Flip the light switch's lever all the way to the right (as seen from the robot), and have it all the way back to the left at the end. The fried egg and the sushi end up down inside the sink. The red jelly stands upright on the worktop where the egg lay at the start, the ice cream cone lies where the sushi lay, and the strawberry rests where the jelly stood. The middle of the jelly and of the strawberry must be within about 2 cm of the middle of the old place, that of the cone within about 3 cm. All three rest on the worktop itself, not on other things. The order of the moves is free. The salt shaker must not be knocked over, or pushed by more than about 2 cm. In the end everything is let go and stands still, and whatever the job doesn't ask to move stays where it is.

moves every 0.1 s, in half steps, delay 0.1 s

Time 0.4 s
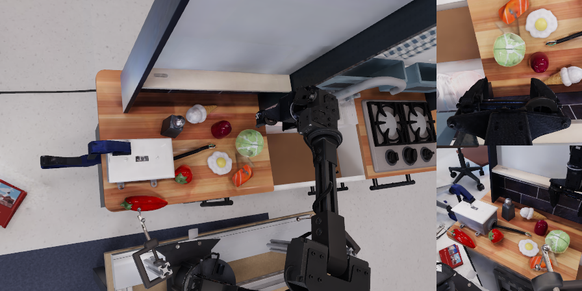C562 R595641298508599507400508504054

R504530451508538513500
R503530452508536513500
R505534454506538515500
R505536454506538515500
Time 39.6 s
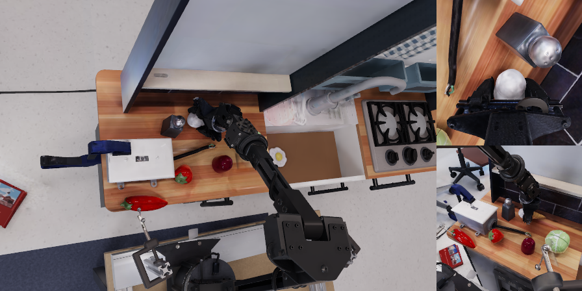C562 R565667306492594532439469573039

R527474468495468496490
R526478465492468497490
R529480462493468500490
R529482462493468500490
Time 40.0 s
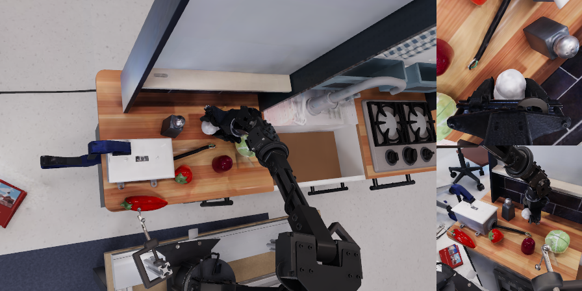C562 R571661301487595527421473556039

R530482463494470498490
R531480466496468499490
R531480468497466500490
R533480470500468500490
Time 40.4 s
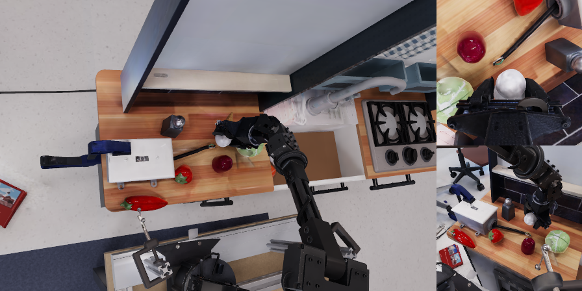C562 R577657294482596519409476534039

R534482468500468500490
R532484464497466500490
R533486462496466502490
R530488463498466503490
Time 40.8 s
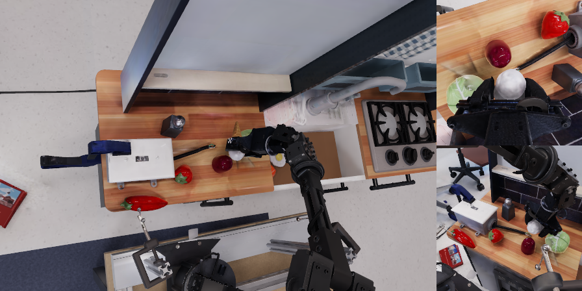C562 R583655287476596512404475510039

R534492465499468504490
R534496465496468505490
R534498465498466506490
R534498465500466507490
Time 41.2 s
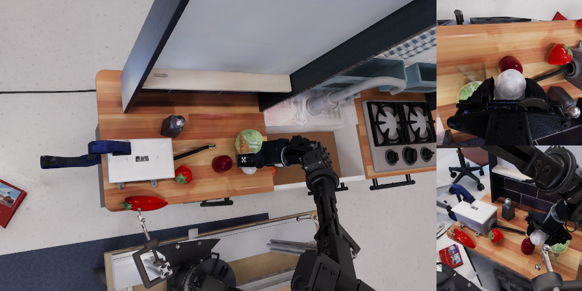C562 R589653281470595505405471485039

R534504465500468507490
R534512465500468507490
R528524473501468506490
R522536481501468506490
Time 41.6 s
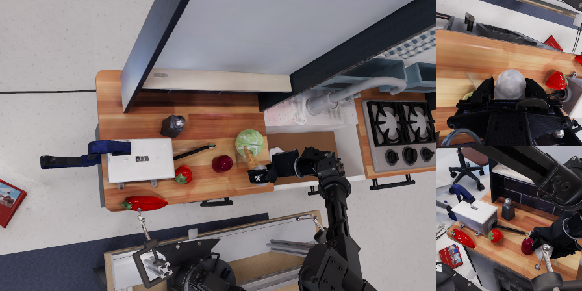C562 R595654275465594499414467461039

R511544488501482506490
R502544491498496503490
R498538493
R496532495498500503490
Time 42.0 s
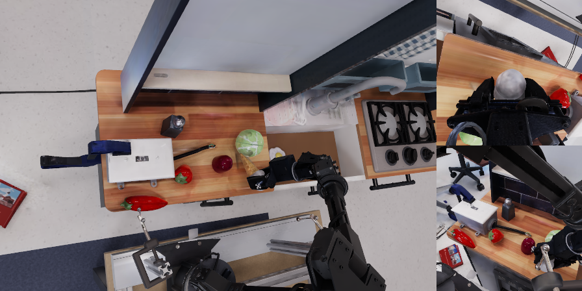C562 R598661274464593496419466452039

R495528494
R493526492
R495520494
R495518494
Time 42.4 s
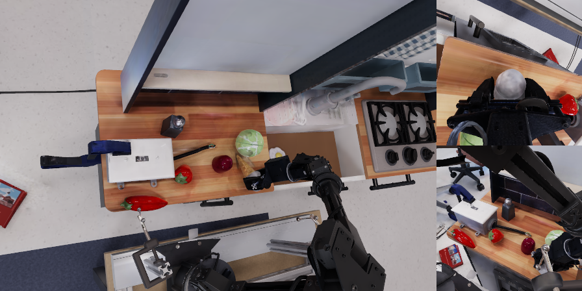C562 R598665274464593495419466452039

R495518494
R494520495
R494518495
R495512494
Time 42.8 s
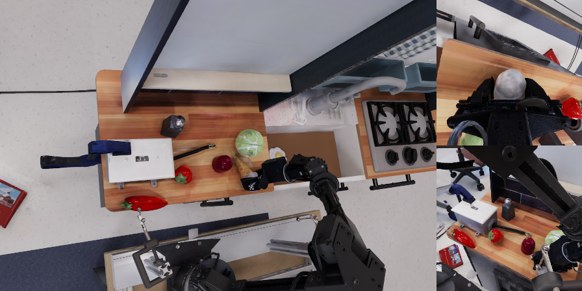C562 R598668274464593495419466452039

R496506495
R496504495
R496504495
R496504495
R495504496
R495504496
